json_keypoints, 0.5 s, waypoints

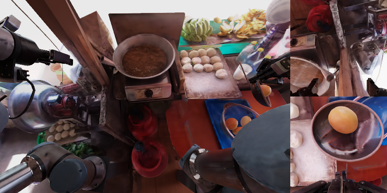R 462 -438 267, 1 33 -94, -100 -6 -4, 5. L 373 355 427, 50 -3 -87, 1 100 -3, 88. Camera 85 -12 759, 46 10 -88, 11 -99 -5
{"right": {"points": [460.5, -477.8, 380.0, 474.8, -437.7, 267.1, 449.4, -439.2, 266.2]}, "left": {"points": [313.9, 358.2, 531.1, 373.8, 408.6, 425.5, 373.0, 301.1, 428.5]}}

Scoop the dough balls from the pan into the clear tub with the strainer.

{"right": {"points": [317.2, -535.0, 317.5, 333.1, -493.6, 205.5, 313.4, -489.9, 205.9]}}
